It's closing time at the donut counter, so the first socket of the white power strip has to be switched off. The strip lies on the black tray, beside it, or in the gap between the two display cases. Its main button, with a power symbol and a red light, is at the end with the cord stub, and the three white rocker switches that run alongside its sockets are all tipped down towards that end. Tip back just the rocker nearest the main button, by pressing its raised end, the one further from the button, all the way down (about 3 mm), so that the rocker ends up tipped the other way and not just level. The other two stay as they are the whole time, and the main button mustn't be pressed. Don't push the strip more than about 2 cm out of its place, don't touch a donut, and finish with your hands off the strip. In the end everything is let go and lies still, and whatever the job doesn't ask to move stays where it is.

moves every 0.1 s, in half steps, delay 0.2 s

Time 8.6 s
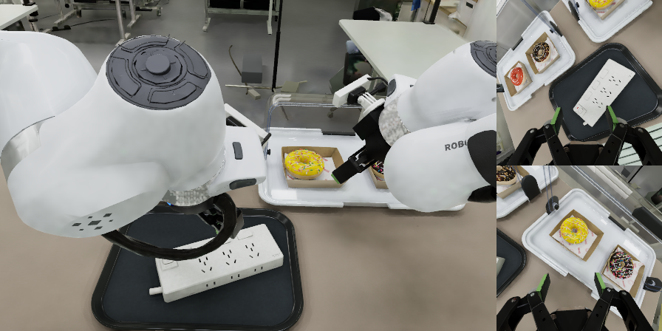C538 R552608388481585550579483559087e598500264 L481602348499589546584526452087e400505242

hold
hold
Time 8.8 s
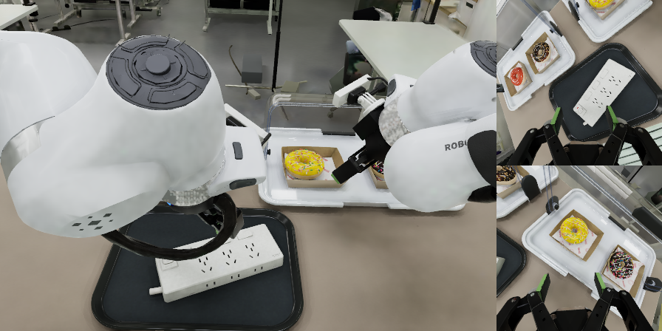C538 R552608388481585550579483559087e598500264 L481602348499589546584526452087e400505242

done
